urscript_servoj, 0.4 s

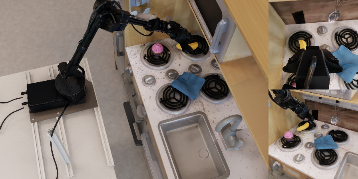R joints 18 33 8 -43 15 58, 445 109 110, 62 0 -78, -2 -100 -1, 43. Camera 81 -606 1148, 11 48 -87, 98 -22 0
servoj([0.3056, 0.5842, 0.1407, -0.7443, 0.2630, 1.0048])
rq_move(36)

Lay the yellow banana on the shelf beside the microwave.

servoj([0.3802, 0.7263, -0.0275, -0.7799, 0.3638, 1.1463])
rq_move(30)
